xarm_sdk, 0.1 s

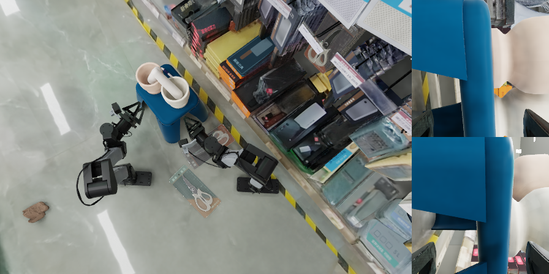R 251 38 170, 70 72 -3, 4 1 100, 74. L 308 259 184, 84 -55 -1, -2 -5 100, 73. Camera -107 -101 1271, 26 4 -97, 6 -100 -3
right.set_servo_cartesian([250.7, 38.2, 170.3, 92.0, -1.5, 135.7])
right.set_gripper_position(642)
left.set_servo_cartesian([308.1, 259.3, 183.9, 90.4, -3.1, 56.9])
left.set_gripper_position(629)

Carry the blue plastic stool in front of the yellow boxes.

right.set_servo_cartesian([249.8, 32.7, 183.6, 90.2, -1.3, 134.7])
right.set_gripper_position(637)
left.set_servo_cartesian([303.9, 257.2, 183.3, 90.6, -1.1, 55.8])
left.set_gripper_position(636)
